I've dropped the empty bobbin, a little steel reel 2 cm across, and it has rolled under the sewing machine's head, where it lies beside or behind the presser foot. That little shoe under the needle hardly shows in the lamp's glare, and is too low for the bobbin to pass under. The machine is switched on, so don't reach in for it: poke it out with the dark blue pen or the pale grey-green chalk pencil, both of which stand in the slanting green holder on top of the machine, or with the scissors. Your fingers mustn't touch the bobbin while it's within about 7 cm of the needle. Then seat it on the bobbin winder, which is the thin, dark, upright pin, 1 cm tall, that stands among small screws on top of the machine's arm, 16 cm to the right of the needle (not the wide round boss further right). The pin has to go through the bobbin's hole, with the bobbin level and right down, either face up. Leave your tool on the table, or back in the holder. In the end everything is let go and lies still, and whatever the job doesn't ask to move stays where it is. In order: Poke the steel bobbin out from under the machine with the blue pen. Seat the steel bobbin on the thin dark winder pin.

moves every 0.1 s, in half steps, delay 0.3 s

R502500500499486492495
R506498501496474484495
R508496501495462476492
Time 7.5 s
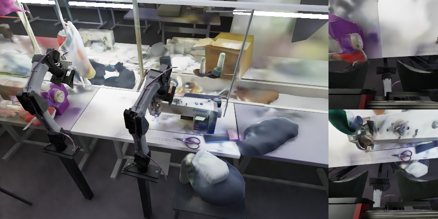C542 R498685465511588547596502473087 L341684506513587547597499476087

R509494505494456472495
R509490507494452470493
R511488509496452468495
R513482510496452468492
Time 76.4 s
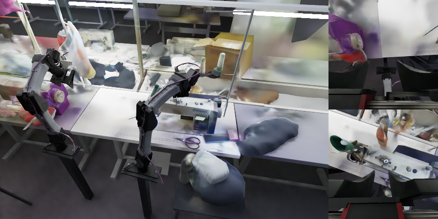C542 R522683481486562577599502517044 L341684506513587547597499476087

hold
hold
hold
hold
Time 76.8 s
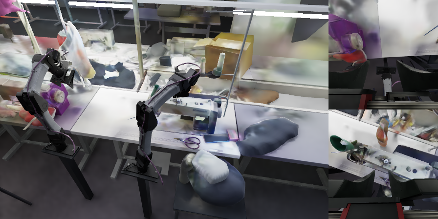C542 R522683481486562577599502517044 L341684506513587547597499476087

done
